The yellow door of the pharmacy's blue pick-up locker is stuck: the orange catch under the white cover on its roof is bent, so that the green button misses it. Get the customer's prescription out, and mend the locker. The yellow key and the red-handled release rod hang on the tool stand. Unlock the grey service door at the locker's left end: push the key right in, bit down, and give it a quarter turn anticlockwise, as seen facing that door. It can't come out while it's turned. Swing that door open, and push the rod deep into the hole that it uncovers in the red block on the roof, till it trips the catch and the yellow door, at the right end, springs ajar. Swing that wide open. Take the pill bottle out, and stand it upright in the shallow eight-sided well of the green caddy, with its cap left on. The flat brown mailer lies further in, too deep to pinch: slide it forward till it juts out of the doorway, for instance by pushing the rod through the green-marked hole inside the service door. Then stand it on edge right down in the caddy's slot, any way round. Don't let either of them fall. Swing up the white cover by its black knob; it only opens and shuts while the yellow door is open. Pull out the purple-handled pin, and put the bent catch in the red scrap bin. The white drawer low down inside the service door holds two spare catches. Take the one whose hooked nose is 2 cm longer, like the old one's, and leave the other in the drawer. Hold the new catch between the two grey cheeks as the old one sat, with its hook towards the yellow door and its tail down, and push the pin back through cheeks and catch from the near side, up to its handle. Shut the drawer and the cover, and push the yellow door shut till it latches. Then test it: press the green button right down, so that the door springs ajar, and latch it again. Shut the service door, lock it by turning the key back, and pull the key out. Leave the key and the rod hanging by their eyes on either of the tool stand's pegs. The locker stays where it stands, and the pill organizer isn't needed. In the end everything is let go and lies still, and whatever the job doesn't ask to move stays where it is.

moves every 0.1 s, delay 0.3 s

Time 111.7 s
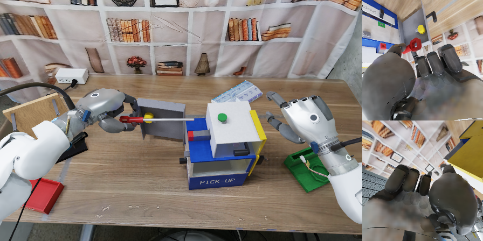C551 R563616353482550585508587451032e638605219 L468628352540589519496480598014e394604229

R515531481496494501500e498503482 L482533487498497498490
R512521487497497501500 L487524490498498499490
R509520487498496500500 L494511495
R506523481498494501500 L497501500
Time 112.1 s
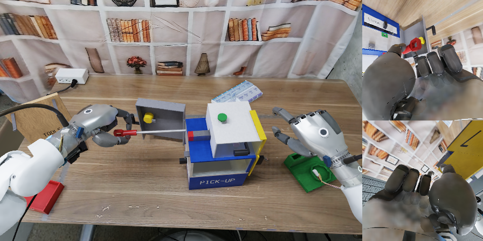C551 R568627346473553580512584448032e638602213 L462639348542589519493483598014e395607222

R507529479497495501500 L498499501
R505522484497497501500e498503492
R502518486498497501500e497505493
R501515487498497501500
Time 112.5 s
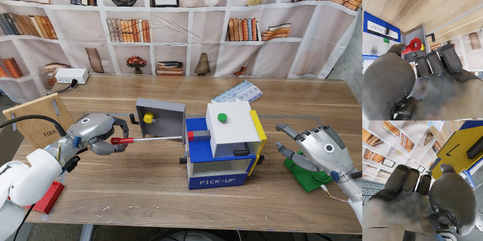C551 R571634341467555577513583446032e638602210 L460642346543589517492484598014e396607219

R501515488498497501500
R501513489
R500511491499498500500
R500509493
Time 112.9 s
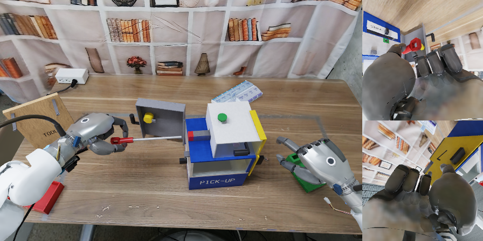C551 R572641335463556574514582445032e637602208 L460642346543589518492484598014e396607219

R500508494499498500500
R499507494e497506495
R499507494e496507494
R501505496499499501500
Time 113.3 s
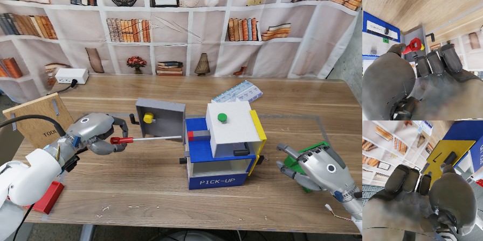C551 R572645332461557573515582444032e637603207 L460642346542589518492484598014e396607219

R501502498
hold
hold
hold
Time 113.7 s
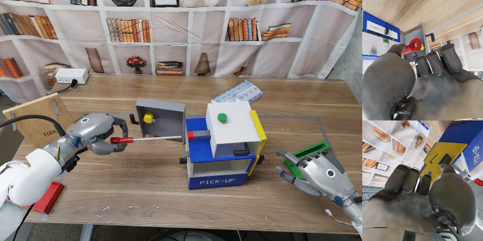C551 R572647330460557571515581443032e636604206 L460642346542589518492484598014e396607219

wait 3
R500499500501500500467 L503500501499500500490
R500500500501500500467 L506500502498499501490
R500501500500500500495 L510500501
L514499500
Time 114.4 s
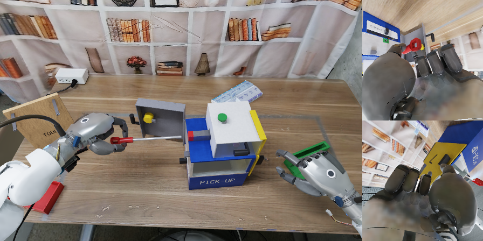C551 R572647330459557571515581443020e636604206 L460642347542589518492484598014e396607219

L513500500
Re496506495 L511500500
Re496507495 L509500500
L509500500
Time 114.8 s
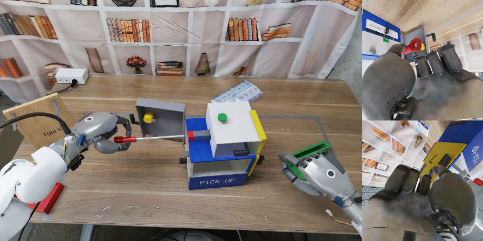C551 R572647330459557571515581444000e636604206 L463642347542589517491486599014e396608221

L509500500
L509500500
L506500500
L503499500
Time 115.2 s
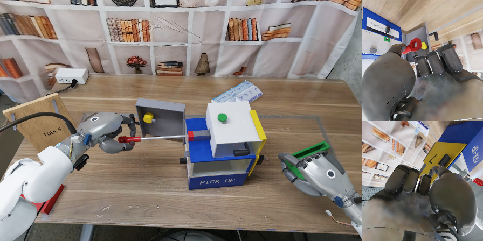C551 R572647330459557571515581444000e635606205 L466642347541589517491486599014e396608222

hold
hold
hold
L513500501
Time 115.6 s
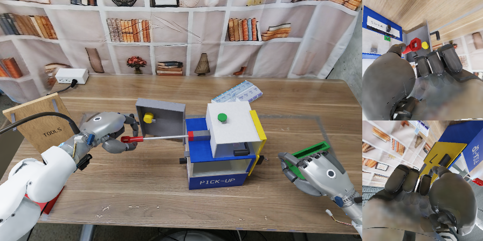C551 R572647330459557571515581444000e635606205 L467642347542589517491486599014e396608223

L524500501
L530499501
L531499501500501499490
L532499501
L532499501
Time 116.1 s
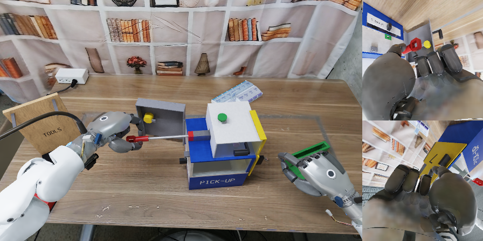C551 R572647330459557571515581444000e635606205 L474642348541590517491486599014e397610226

L532499501
L530499501499502499490
L521499500
L517498500
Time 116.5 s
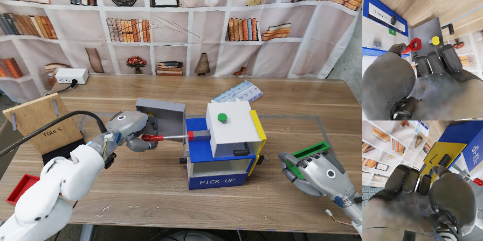C551 R572647330459557571515581444000e635606205 L484642348541589517491486599014e399613231

L516499500
L515499499
L513499499
L511499499
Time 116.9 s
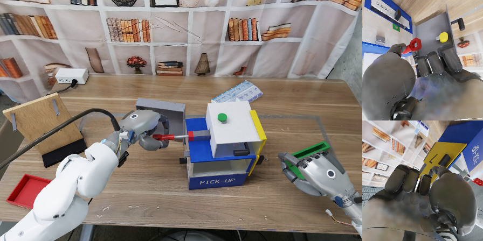C551 R572647330459557571515581444000e635606205 L492642349542589516492487599014e402616236

L510499499
L510499499
L511500499
L511500499
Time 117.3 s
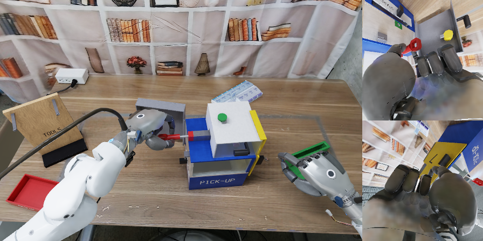C551 R572647330459557571515581444000e635606205 L495642349542589516492487599014e403618238

L508499499
L505499499
L503499499
L502500499
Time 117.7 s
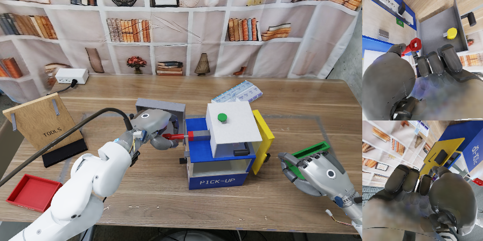C551 R572647330459557571515581444000e635606205 L498642349542589516492487599014e405619239

L502500498
L502500498
L502500499
L502499499
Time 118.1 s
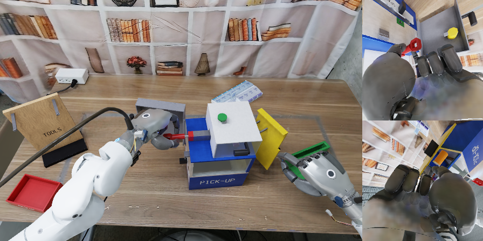C551 R572647330459557571515581444000e635606206 L498642349542589516492487599014e405619240

L502500499
L502500499
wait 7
R494507510 L501500502
R488514520 L501500504
R486517522 L493500503
R486516521 L484500502
R498512522 L472500501
R509510524 L462500501
R520505526 L461501501
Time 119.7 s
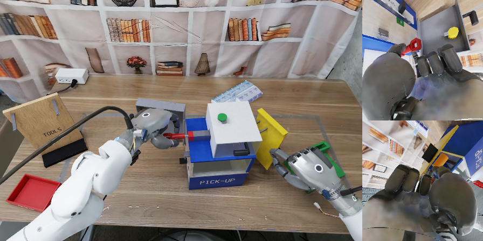C551 R568652337460557571516581444000e633612211 L498642350543589515493487599013e404619239

R525502527 L463501502
R524499523 L469502502
R522499526 L469502502
R520500529 L468502501
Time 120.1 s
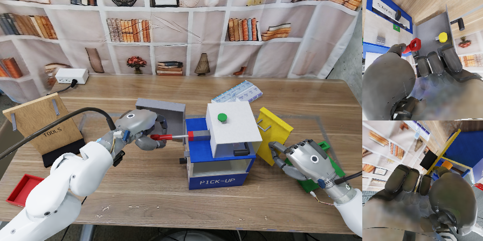C551 R573656346459557571515581444000e631616220 L488642348544589514494487599013e400613233

R517499527 L470502502
R513499530 L469502501
R510500534e488509530 L467502500
R509499531e488508528 L469502500
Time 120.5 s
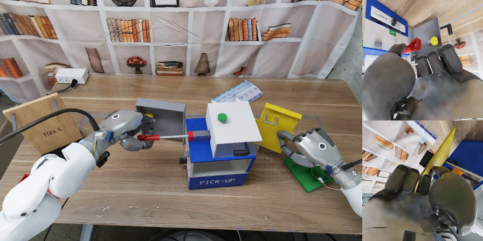C551 R582655357459557571515581444000e630617230 L477642348544589515494487599013e397609228

R506497533 L468503500
R503497537 L467504499
R500497533 L469505500
R498495533 L480519501
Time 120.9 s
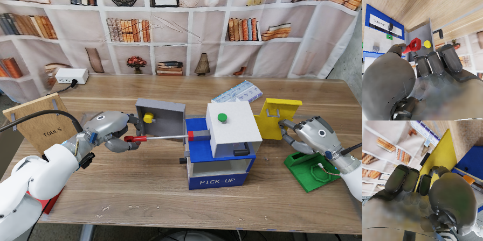C551 R585656367459557571516581443000e626619241 L469642347543589515494486599013e395607224

R495495535 L489531502
R495494527 L494530500
R501488503498500501500 L496530500
R507485483495499502500 L496533502
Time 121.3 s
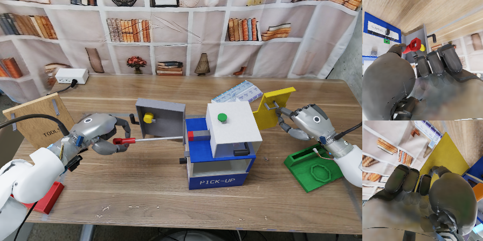C551 R585655382460557571515581443000e622619253 L461647347543589516493486599013e395607221

R507488480496499501500 L496530501
R498496485492498503500 L496531502
R491500487487496506500 L496534503
R492500490490496504500 L496530501
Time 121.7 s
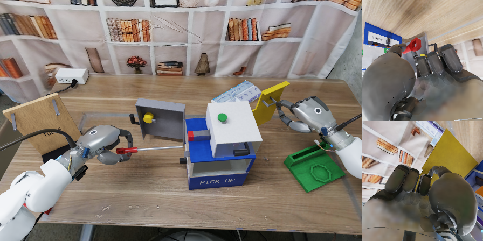C551 R586651381458559569514579440000e622618255 L461658346543589515493486599013e397610221

R493499492489496504500 L496515501
R490499491485496506500 L496503503
R489499490484495507500 L495501503
R489501490483495507500 L495501503
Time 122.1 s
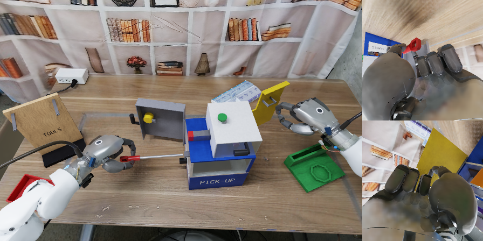C551 R583651377451566557512570429000e624616253 L462668346543589515493487599013e399613223

R488502491483495507500 L495501503
R487503489483495507500 L494502502
R487503489483495507500 L495502502
R487504489483495507500 L497501501
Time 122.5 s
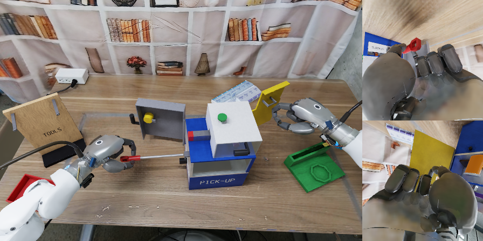C551 R579650373440571537510553416000e624615255 L462668346543589515493487599013e399613223

R486504489483495507500
R486504489483494507500
R486505490482494507500
R486504490482495507500
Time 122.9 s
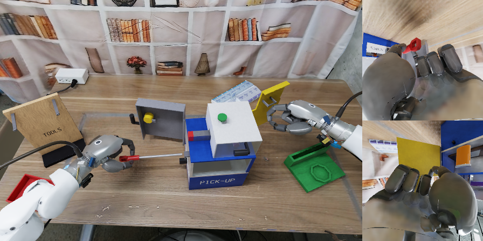C551 R574650368430570515512532406000e622615259 L461669347543589515492487599013e399613223

R487504491484496506500
R489504491487496505500
R490503493489496504500
R495502497494498502500
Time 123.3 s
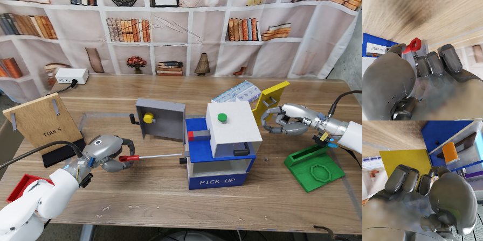C551 R568651364422562491517507402000e620615263 L461669347543589515492487599013e399613223

R496501498495499502500
R495501496493499503500
R494502495492498503500
R493502494492497503500
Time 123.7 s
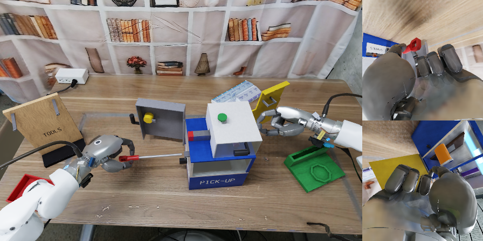C551 R566652362420557482521499402000e618615264 L461669347543589515492487599013e399613223

R494502496493498503500
R497501499496500501500
hold
hold
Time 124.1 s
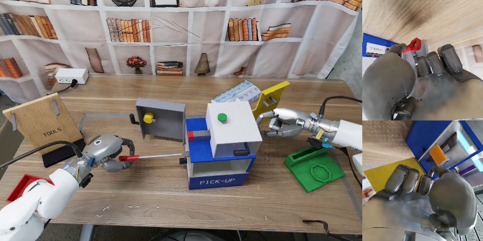C551 R563652360418551474524489404000e617615265 L461669347543589515492487599013e399613223

R500503498
R500503499
R500502499
hold
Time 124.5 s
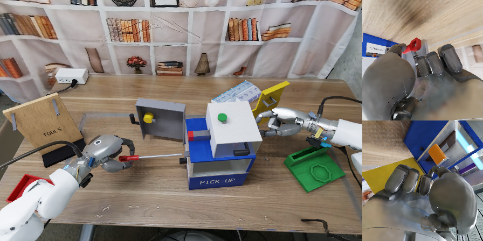C551 R563651360418550473524488404000e617615265 L461669347543589515492487599013e399613223

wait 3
L500500500497500499490
L500499500494501498490
L500498501493502497490
L500498501493502497490
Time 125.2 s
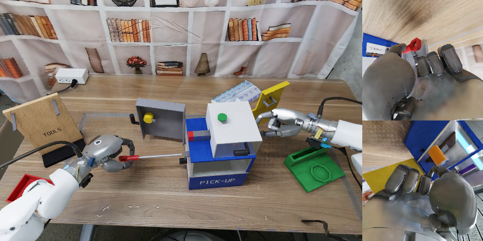C551 R563652360418550473524487404000e617615265 L461669346543589514492489599013e399613224

L500500501495501499490
hold
hold
hold
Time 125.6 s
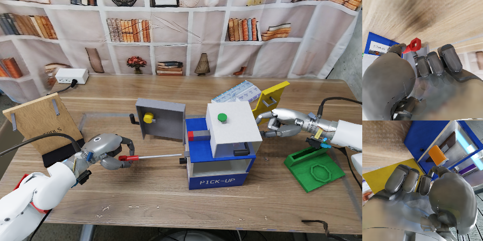C551 R563652360418550473524487404000e617615265 L460669347546589505494497600013e398612226

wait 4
R500500500500500500540 L503500500
R500500500500500500540 L506500500499501499490
R500500500500500501538 L510500501
R500500500500500500519 L511499502
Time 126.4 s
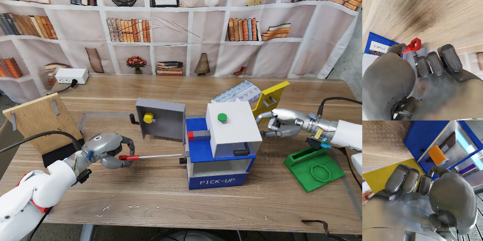C551 R563652360418550473524487404007e617615265 L460669347546589504494498600013e398612227

R500500500501500500508 L510500501
L510499500
L508499500
L508499501
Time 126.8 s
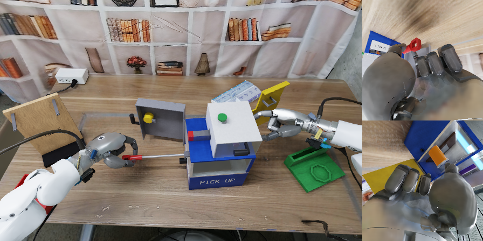C551 R563652360418550473524488404052e617615265 L463669347546589503495499600013e399613228

L509499501
L510499500
L507499499
L504499499
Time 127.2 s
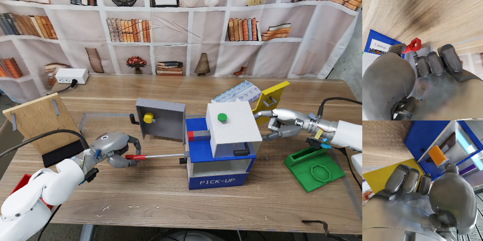C551 R563652360418550474524488404053e617615265 L466669347546589503494500600013e400614228

L502499500
L502499500
L502499499
L502499499
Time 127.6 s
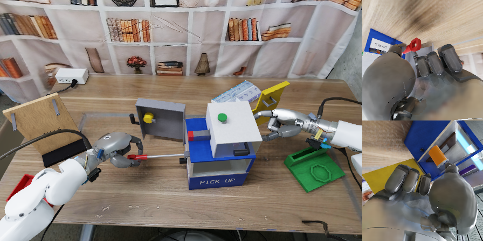C551 R563652360418550474524488404053e617615265 L468669347546589503494499600013e400615228

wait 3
L504499500
L506500500
L508500500
L508500500
L508500500
L507501501
L507501501
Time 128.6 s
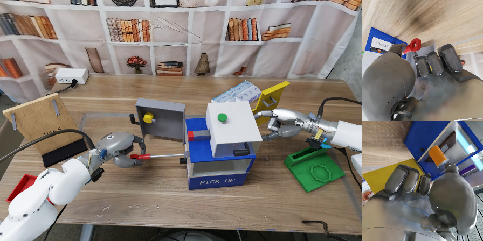C551 R563652360418550474524488404053e617615265 L470668347546589503495499600013e401616229

L508501500499500500490
L505501500
hold
hold
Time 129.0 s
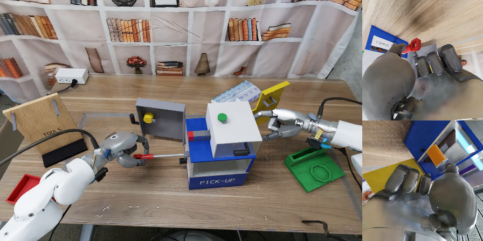C551 R563652360418550474524488404053e617615265 L473668348547588503495499600013e401617229

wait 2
R492506497
R485511494500499501500
R487509494
R489509495
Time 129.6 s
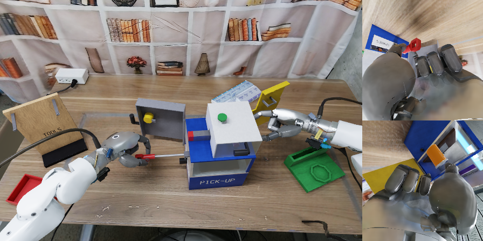C551 R563652360418551474523488403053e617616265 L474668348547588503495500600013e402617230

R490508496
R491507495
R491505495
R492505497
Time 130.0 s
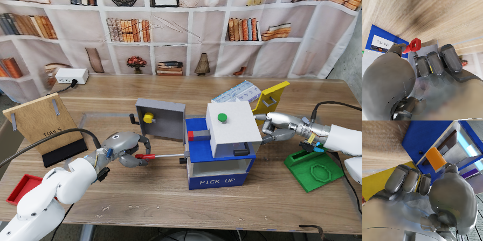C551 R558656359417550474524489404053e616618264 L474669348547588503495500600013e402617230

R492505496
R495503497
R494503497
R494504498
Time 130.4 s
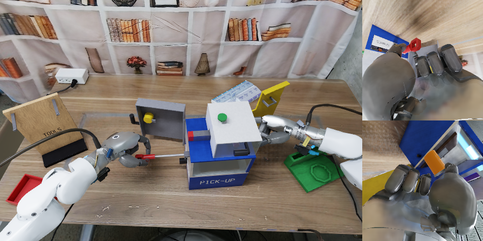C551 R555658357417550474524489404053e616619263 L474669348546588503495500600013e402617230

R493505497
R493504497
R496503497
R498502499
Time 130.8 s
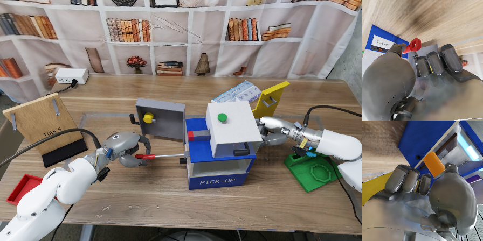C551 R553659357417550474524489404053e616619262 L474669347546588503495500600013e402617230

hold
hold
hold
hold
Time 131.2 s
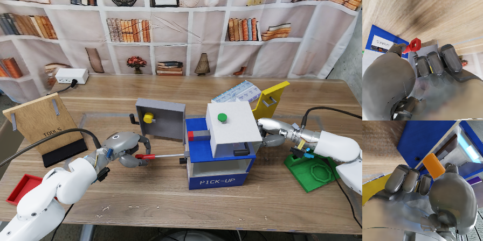C551 R552660356417550473524488404053e615620262 L474669347546589503495500600013e402617230

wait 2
R500499500500500500468
R500500500500500500468
R500500500500500500487
R500500500500500500487
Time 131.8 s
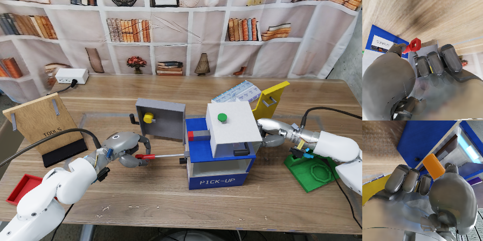C551 R552660356417550473524488404039e615620262 L474669347546589503495500600013e402617230

R500500500500501500487
R504498500
R508497500
R516497502
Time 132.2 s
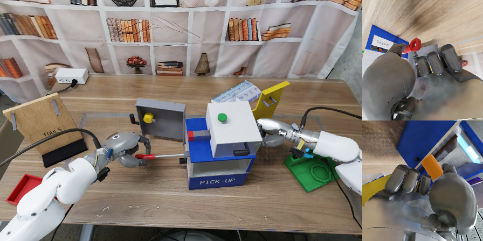C551 R552660356417550473524489404039e615620262 L474669347546589503495500600013e402617230

R523498503
R526498506
R526498506
R531498505500504501490
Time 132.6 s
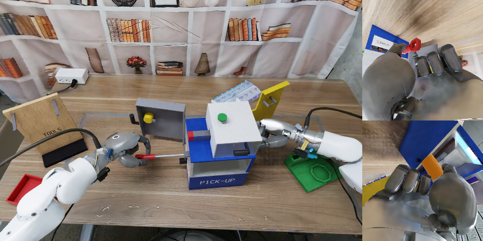C551 R556660355418550473525488404039e616619262 L474669347546589503495500600013e402617230

R536498504501508501490
R531500502501508501490
R531503497500510501490
R533502495500513501490
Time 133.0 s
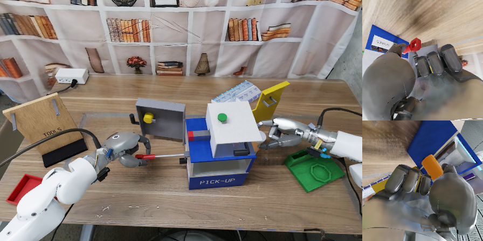C551 R569659357416549477520489403039e616618263 L474669347546589503495500600013e402617230

R535503493500513501490
R533504490500513501490
R534505489500514501490
R532505489499512500490
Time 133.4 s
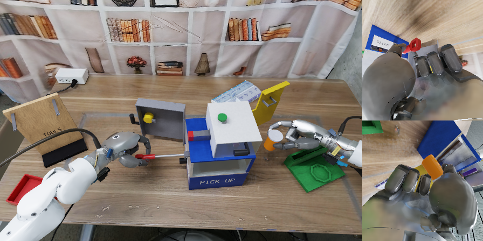C551 R582659356413548491504490401039e623617253 L474669347546589503495500600013e402617230

R530505488499512500490
R532504487500514501490
R529505487499513501490
R527509485498512500490
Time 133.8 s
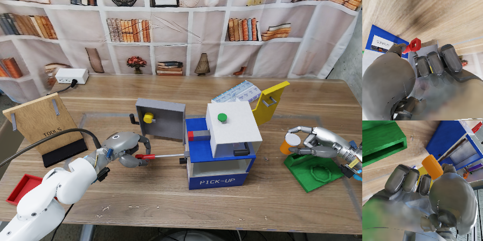C551 R595660353412547508486490402039e630615240 L474669347546589503495500600013e402617230

R529509485499514500490
R527509486499512500490
R525513485498511500490
R529515487499513499490
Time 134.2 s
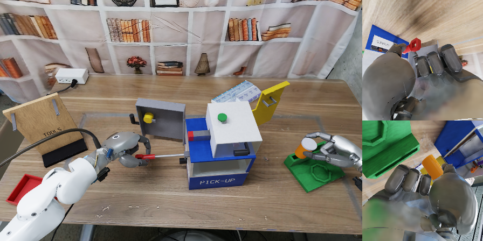C551 R606662349415547523469490406039e634610230 L474669347546589503495500600013e402617230

R528516487499513499490
R515511491499507499490
R510510495499504499490
R513510498499505499490
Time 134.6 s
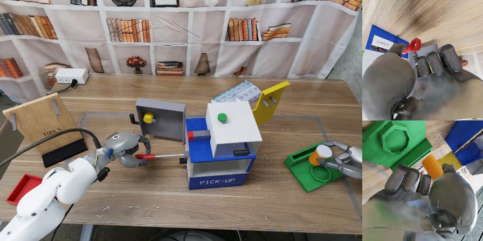C551 R617666344420547538452490413039e637607222 L474669347546589503495500600013e402617230

R515512497499506500490e495509491
R512511497499505500490e495510492
R510507499500504500490
R509504500500503499490
